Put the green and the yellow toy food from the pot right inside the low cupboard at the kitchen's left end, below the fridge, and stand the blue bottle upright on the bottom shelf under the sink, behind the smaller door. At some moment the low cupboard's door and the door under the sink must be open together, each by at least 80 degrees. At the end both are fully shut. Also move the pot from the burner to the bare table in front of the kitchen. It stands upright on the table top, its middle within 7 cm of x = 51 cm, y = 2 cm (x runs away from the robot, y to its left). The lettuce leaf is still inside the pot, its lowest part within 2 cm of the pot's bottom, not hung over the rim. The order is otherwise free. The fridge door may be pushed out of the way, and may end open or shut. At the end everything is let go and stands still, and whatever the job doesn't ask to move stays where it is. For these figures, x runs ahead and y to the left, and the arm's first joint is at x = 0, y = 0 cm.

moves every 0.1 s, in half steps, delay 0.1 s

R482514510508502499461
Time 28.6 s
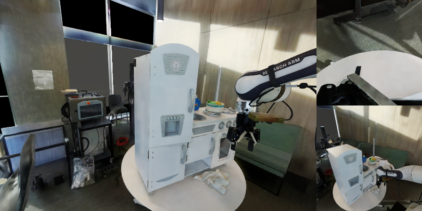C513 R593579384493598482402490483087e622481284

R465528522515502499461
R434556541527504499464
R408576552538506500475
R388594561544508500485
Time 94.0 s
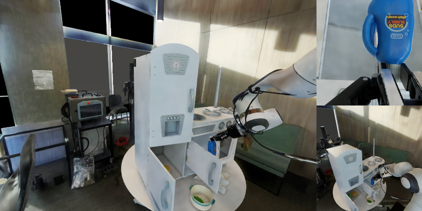C513 R583599442443561554430498428023e612485322

R430648623518512511490
R425640635518514511490
R426636637516514511490
R438616624513510508490e456612633
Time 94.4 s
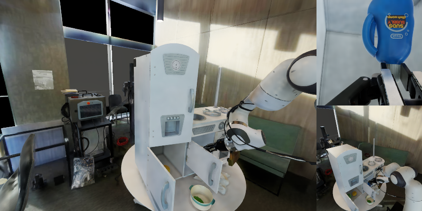C513 R573620452444554563425499434023e606495340

R449594612511506507490
R462566595510504505490
R471544582509502503490
R480522566507500502490
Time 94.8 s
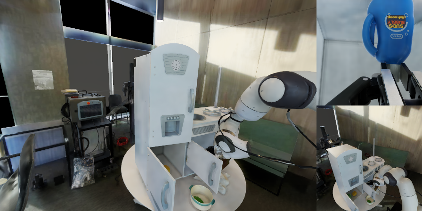C513 R567633461445552566423499437023e602505353

R486508553507500502490e477532525
R489500544505500503490e480524517
R492498539
R493498536
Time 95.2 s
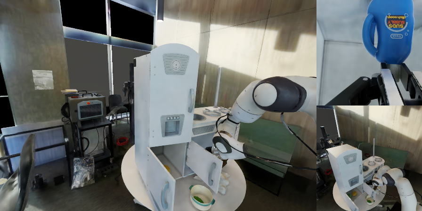C513 R565634464446552566423500437023e600508355

R495500535
R496502531
R496504520
R495504510501498502527
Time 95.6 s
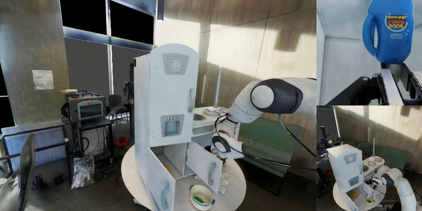C513 R565634468445550567422500437023e599510356

R497502503500498500527
R497500499500498500526
R501498496500500500517
R501498496500500500507
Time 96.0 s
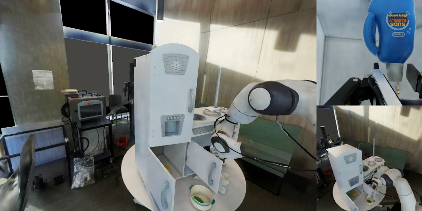C513 R565634469445549567423500437050e599511357

R501498496
R501498496
R501498496
R501498496
R501498496
R501498496
R501498496
R501498496
R501498496
R501498496
R501498496
R501496496
R501496497
R499494498
R500496500
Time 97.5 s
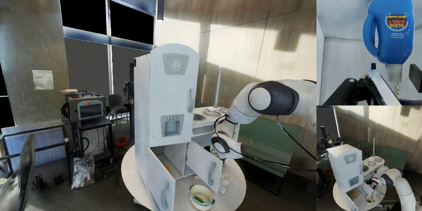C513 R565635468445549567423500437050e599511357

hold
hold
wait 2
R515494482
R530486463
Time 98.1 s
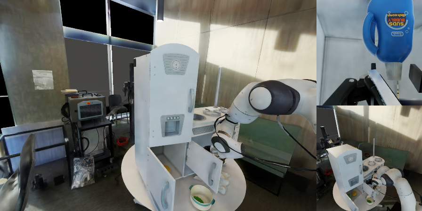C513 R565634468445549567423500437050e599509355

R552466430490498491500
R567446404482498483500
R560430402470498474500e515412406
R547420408464500468500e509416400
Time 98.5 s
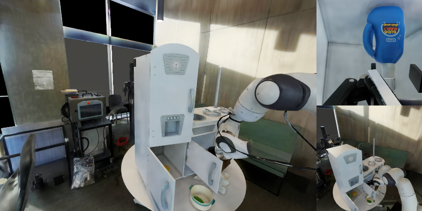C513 R573631457447558563423500436050e601503349

R528424427464500470500
R514436441467500471500
R511454452472502474500
R514468459475504475500
